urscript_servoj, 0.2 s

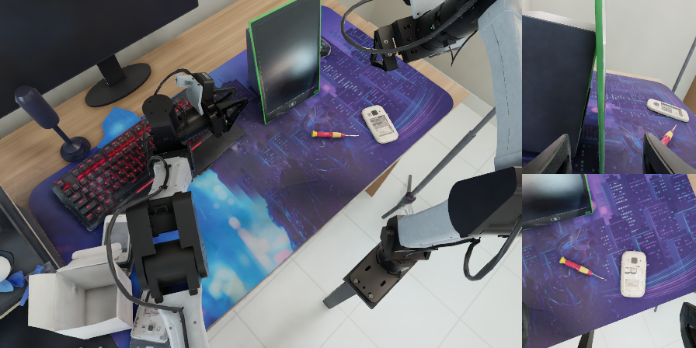R joints -41 80 97 -80 -10 -18, 246 -406 299, 45 -17 -88, -34 -94 0, 98. L joints -29 151 110 42 67 -14, 467 -199 134, -9 -100 0, -97 8 24, 47. Camera 53 90 766, 33 -29 -90, -66 -75 0
servoj([-0.7150, 1.4003, 1.6914, -1.3886, -0.1713, -0.3216]) # right
rq_move(1) # right
servoj([-0.5004, 2.6356, 1.9113, 0.7244, 1.1612, -0.2400]) # left
rq_move(133) # left

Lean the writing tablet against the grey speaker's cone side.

rq_move(0) # right
servoj([-0.5010, 2.5868, 1.8810, 0.7047, 1.1763, -0.2301]) # left
rq_move(131) # left
